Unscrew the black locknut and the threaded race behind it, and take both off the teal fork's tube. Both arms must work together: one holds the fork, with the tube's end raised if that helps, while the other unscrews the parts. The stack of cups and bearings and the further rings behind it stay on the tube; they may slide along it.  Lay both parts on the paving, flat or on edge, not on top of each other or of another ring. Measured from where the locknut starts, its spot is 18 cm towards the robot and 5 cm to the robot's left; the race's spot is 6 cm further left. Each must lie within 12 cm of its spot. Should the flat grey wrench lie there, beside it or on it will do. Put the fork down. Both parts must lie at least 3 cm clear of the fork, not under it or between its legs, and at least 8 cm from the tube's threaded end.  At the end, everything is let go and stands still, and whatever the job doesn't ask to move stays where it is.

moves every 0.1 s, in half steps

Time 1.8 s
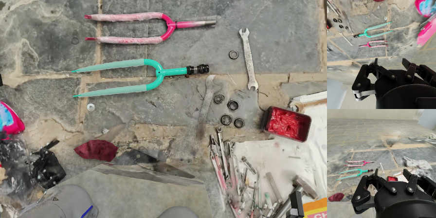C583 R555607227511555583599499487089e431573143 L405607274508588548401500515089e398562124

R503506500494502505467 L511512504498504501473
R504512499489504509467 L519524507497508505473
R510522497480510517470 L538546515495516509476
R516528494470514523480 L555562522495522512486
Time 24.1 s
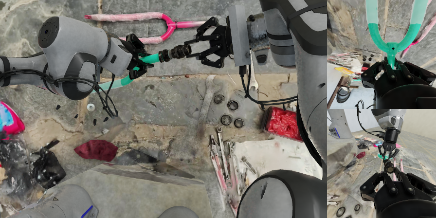C583 R499677306411545494480474595034e539570220 L470697303548588504491500600026e383563242

R495498497645424517490
R493498495645424517490
R493498495645424517490e544528481
R493498495645424517490e545530479
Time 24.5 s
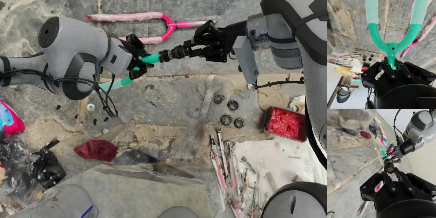C583 R499677306411545494456419540034e544572217 L470697302548588504491500600026e383563242

R499494496617438515490
R505492496590452511490
R507492496555470509490
R507492496529482507490
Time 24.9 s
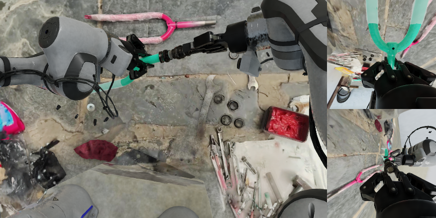C583 R499677306411544494456410491034e547573216 L470697302548588504491500600026e382563242

R506494495512490505490
R505494496505494503490
R505494496503494503490
R505494496503494503490
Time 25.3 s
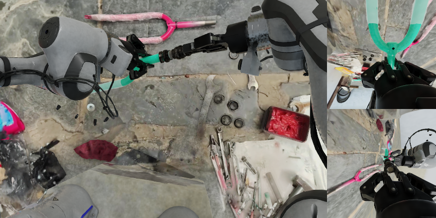C583 R499677306411544494457411488034e547574216 L470697302548587504491500600026e382563242

R505494496503496503490
R505494496
R526484497
R546476498
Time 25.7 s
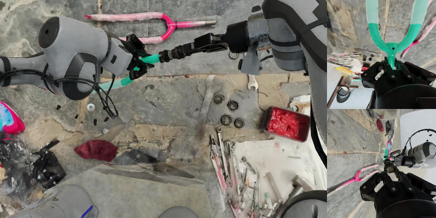C583 R500677306411544494457411487034e548574215 L470697302548587504490500600026e382563242

R554488481489502496490
R557502463480506491490
R548522445469512484490 L502500496
R535534429461516478490 L504502492
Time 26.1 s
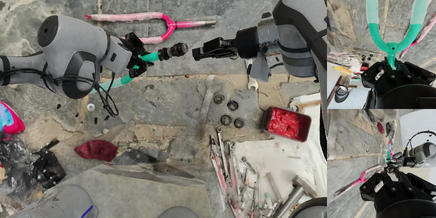C583 R506679301412547494454412496034e549573213 L470697304548587505489500599026e382563242

R524544423459520472490 L502502490
R520550424458524468490 L502502490
R515554425459526466490 L502502490
R514558429461526465490 L502502490
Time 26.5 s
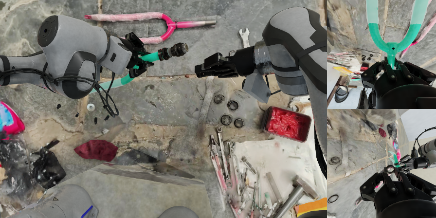C583 R509689290417556494444419519034e546567211 L470697304548587505489500599026e382563242

R507564434461528465490 L502502490
R501566442461528465490 L502502490
R493570448463530465490 L504502492
R489574455465530467490 L504500492
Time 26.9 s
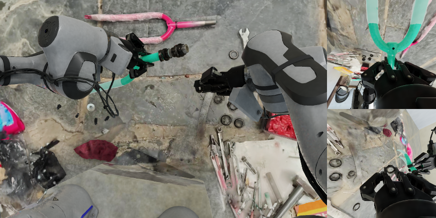C583 R509701281426567495437434540034e542563211 L470697303548588505489500599026e382563242

R491548471474522475490 L501500494
R488550476475524476490 L501500494
R488554479475528476490 L501500494
R491542486481524480490 L501500494
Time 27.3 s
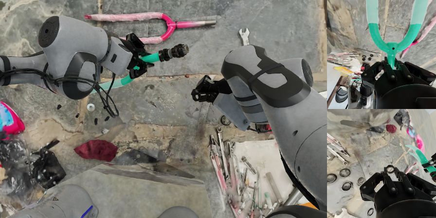C583 R507710275434575494435447554034e539563213 L470697303548588505489500599026e383563242

R485550482479526478490 L500500497
R482558481478530477490
R485546489482526481490
R481556487480528483490
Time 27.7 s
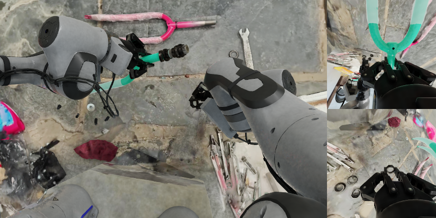C583 R506718270442581495437459566034e536563217 L470697303548588505489500599026e383563242

R481568490480530483490
R482562494483528486490
R478576495483528488490
R479582499484530490490
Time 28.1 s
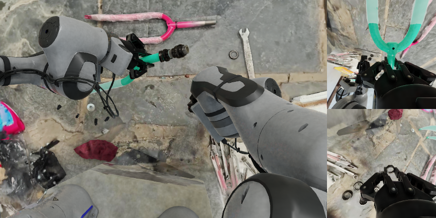C583 R505727267449586495443470576034e534566221 L470697303548588505490501599026e383563242

R480584501484530490490
R483580504486528493490
R482572510488524495490
R484560516490520498490
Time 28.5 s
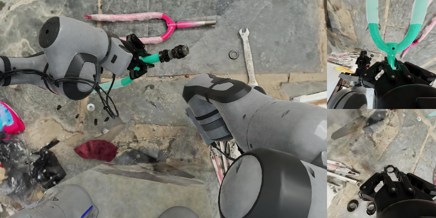C583 R504737263453588495450478584034e535573226 L471697302548588504490501599026e383563242

R487552522492518499490
R486544524494516499490
R488534526496514501490
R485532526496512501490
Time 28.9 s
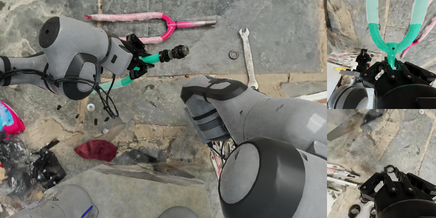C583 R504741263455589495454481587034e535577229 L471697302548588504490501599026e383563242

R486530524496512501490
R486532524496512501490
R485534523496512501490
R484532524496510501490
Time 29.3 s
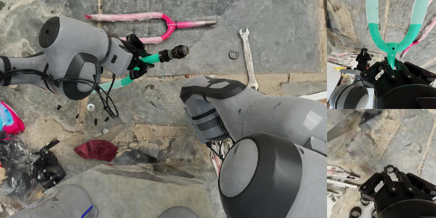C583 R504743263456590496456483588034e535578230 L471697302548588504490501599026e383563242

R484528524497508503490
R484522524497508503490
R485518526497508503490
R486516524497508503490
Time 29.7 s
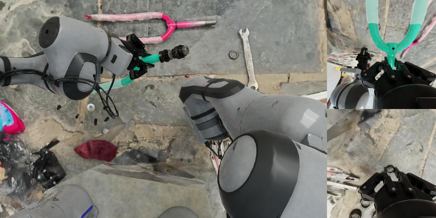C583 R503745263456590495457483589034e535580231 L471697302548588504490500600026e383563242

R486514524497506503490
R485514523498506504490
R485514523498506504490
R485514523498506504490
R485514523498506504490
